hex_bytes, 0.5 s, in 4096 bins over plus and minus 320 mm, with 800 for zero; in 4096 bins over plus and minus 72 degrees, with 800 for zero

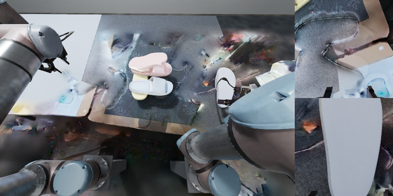R 495 695 303, 14 89 43, 98 -8 -16, 88. L -410 457 390, -1 99 14, -50 12 -86, 50. Camera 764, 0 90 44, 100 0 0

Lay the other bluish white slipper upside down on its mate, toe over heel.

7FE7FD87080D7FD8050008008008008008008006C9
